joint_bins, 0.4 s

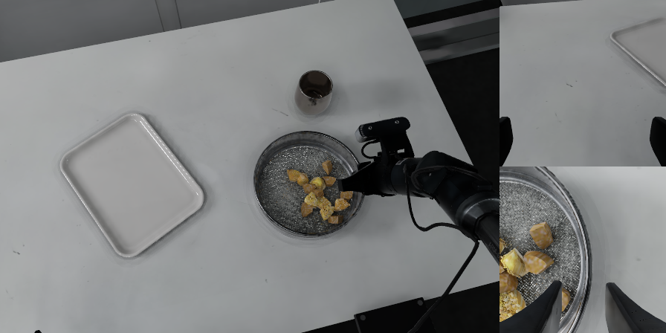R joints -11 90 -43 25 28 -31, 325 -319 67, 39 8 -92, 0 -100 -9, 29. L joints 5 2 0 -5 26 9, 172 300 129, 90 5 -43, 2 -100 -8, 100. Camera 114 -47 765, 37 -9 -93, -23 -97 0

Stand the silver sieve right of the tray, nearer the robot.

124 110 121 118 153 138 77 128 128 128 128 128 128 255
